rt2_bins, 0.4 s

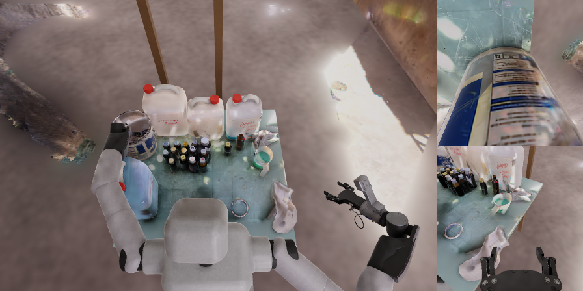R 264 -522 300, 70 42 -58, 51 -86 -2, 70. L 667 431 124, 52 4 -85, 6 100 8, 31. Camera -81 -38 1298, 49 0 -87, -1 -100 -1

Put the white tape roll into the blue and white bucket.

0 128 128 128 128 128 128 0 122 112 170 122 136 138 138
